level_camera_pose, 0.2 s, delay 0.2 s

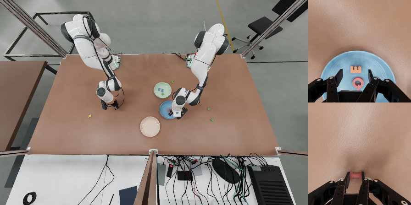R -410 1038 329, 0 100 0, -35 0 94, 32. L 179 1016 254, 0 100 0, -70 0 -72, 66. Camera 1051, -1 94 33, 100 1 0
R397759332500600500465500594032 L545754313500600500430500428066

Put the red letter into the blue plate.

R398759332500600500465500594000 L557744311500600500431500428074
